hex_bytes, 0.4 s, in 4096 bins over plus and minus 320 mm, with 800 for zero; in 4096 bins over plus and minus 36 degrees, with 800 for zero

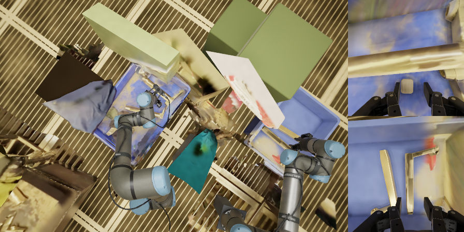R 709 1214 -85, 0 100 1, -66 0 -75, 47. L -114 1378 199, 16 97 16, 70 0 -71, 48. Camera 1404, 0 100 6, 100 0 0

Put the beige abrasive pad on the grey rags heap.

8008008008008008007897FF7E780580080080072C
